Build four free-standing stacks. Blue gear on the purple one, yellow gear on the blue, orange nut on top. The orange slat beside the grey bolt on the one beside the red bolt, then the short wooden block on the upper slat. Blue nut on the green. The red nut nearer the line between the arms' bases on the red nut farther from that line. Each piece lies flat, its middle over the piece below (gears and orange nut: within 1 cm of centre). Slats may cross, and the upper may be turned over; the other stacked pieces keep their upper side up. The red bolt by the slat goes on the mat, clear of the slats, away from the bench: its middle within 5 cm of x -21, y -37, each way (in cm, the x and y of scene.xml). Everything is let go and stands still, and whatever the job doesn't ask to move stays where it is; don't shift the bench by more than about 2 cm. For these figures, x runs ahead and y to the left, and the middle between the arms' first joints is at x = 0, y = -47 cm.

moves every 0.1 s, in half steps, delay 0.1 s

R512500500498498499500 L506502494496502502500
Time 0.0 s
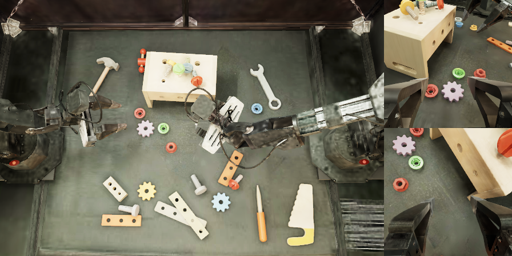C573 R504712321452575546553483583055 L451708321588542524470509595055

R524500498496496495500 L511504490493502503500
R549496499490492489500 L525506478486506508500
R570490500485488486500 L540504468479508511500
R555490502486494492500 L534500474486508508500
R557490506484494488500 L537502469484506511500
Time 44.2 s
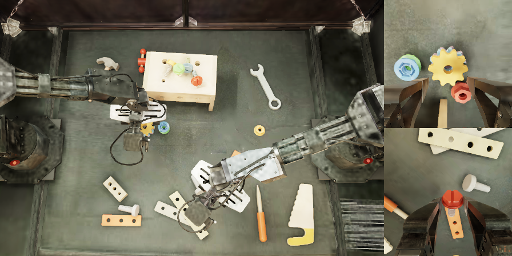C573 R510718266488598487422500563032 L462729324499600501600501498054

R448502471
R443498470 L500498504
R435498468 L500496512
R429498462 L501494514
R449498472 L502494513
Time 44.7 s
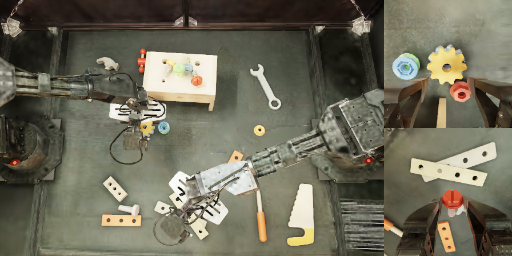C573 R496718259489598487422500563032 L461729325499600501600502498054

R449498472 L506484506
R438498467 L508476502
R444498473 L511472502
R443502470500498500490 L502470492502494497500
R438506467 L494468482501490494500
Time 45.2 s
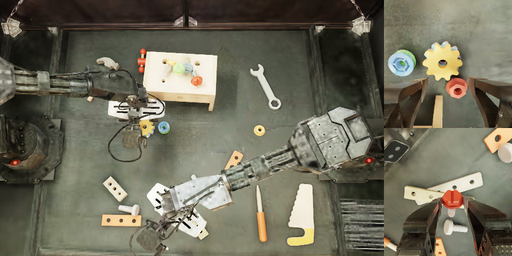C573 R483720252490599487422500563032 L460727325497600501600503501054

R454502475 L494474482500492496500
R453504477 L477480465502482497500
R445506471 L461480448501470498500
R452518476 L453478434501464498495
R468522483 L450480435499462497495
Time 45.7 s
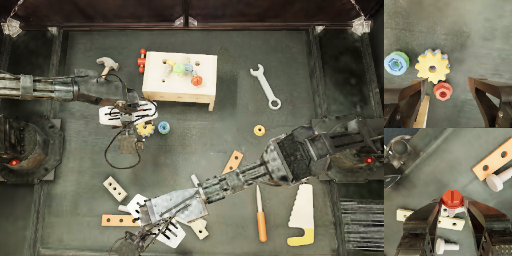C573 R473725246490599487422500562032 L453723317498600501597502522051

R477520488 L451484438499458497500
R477518491 L453484439499458497500
R485512493 L456486441499458497500
R493504496 L455486443501458498500
R495496497 L454488444501458498500
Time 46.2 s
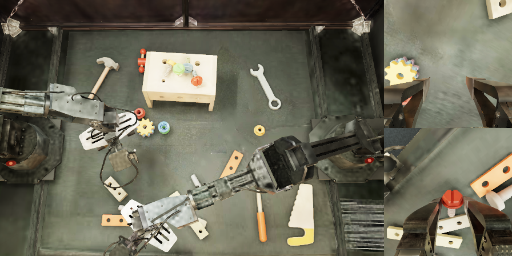C573 R470731245490599487422500562032 L442720304498600500583501555050

R494494499 L452488443501458498500
R496494500 L452490443501458498500
R496492500 L452490441498458499500
R498494499 L452490443498462499500
R500494500 L455492447500466500500
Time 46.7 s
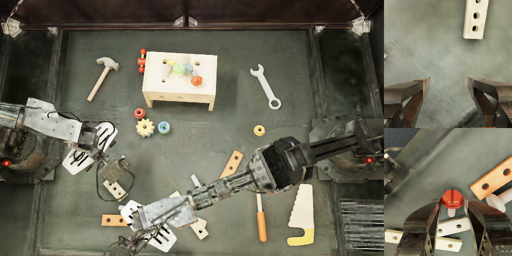C573 R469731245489599487422500562032 L431718292499600500559501581050

R500494500 L465494458501474498500
R502496501 L472494465501482498500
R502496501 L478494470501486498500
R502494501 L480496474500490500500
R499492502 L483498478500492500500
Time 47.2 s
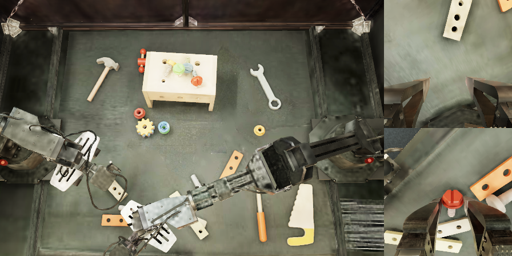C573 R469732245489599487422500562032 L425717286499600500547501588050

R500490500 L488498486500494500500
R499490502 L491498488501496498500
R500492500 L489498487501494498500
R500494500 L490498485
R499492502 L490498485500496500500
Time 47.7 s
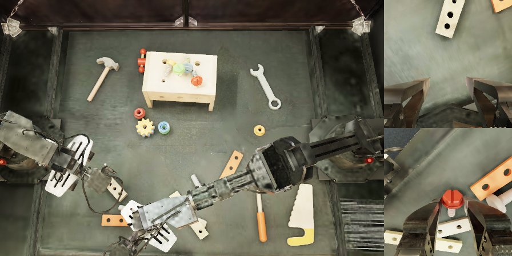C573 R470732245490599487422500562032 L423717283499600499542501591050

R499492502 L493498489
R497492501 L498500492
R498494499 L499500495
R497496501
R498496499
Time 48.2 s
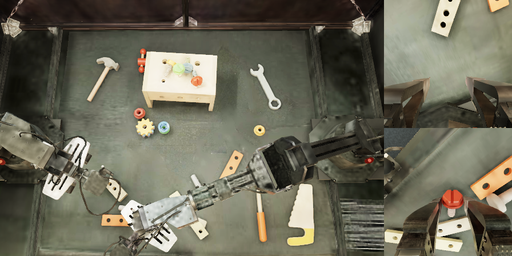C573 R470731245490599487422500562032 L422716282499600499541501591050

hold
hold
hold
hold
hold
hold
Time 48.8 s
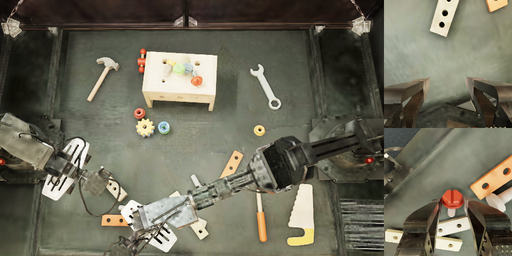C573 R470731245489599487422500562032 L422716282499600500541501591050

R497502501
R497508501
R500506500
R499506502
R503508502501500498522
R503506502501500498522
R502506501499500497518
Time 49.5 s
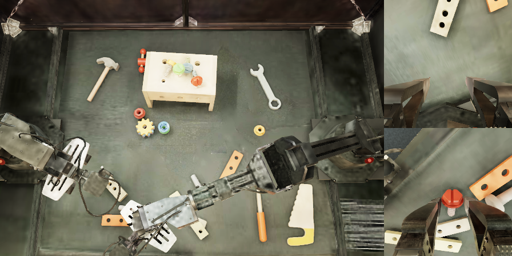C573 R469731244489598487422499563050 L422717282499600500541501591050

R502506501
R502506501
R500506500
R500506500
R499494502
R499480502
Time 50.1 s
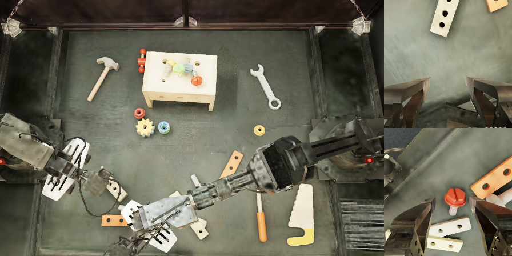C573 R470730244490599487422500562052 L422717282499600500541501591050

R516466516503496499496
R533450531503494499500
R549452546503492499500
R555466559504492498500
R561482565505492496500
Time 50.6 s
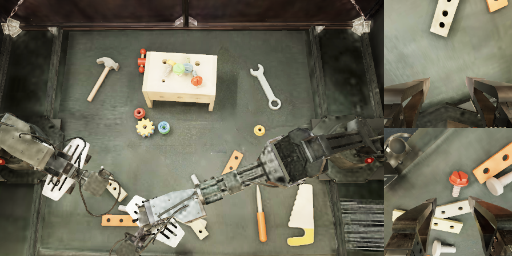C573 R478723251492599488418500558049 L422717282499600500541501591050

R547492547504496498500
R548496545504494498500
R556500550507492497500
R565502558508490495500
R547502547505492496500
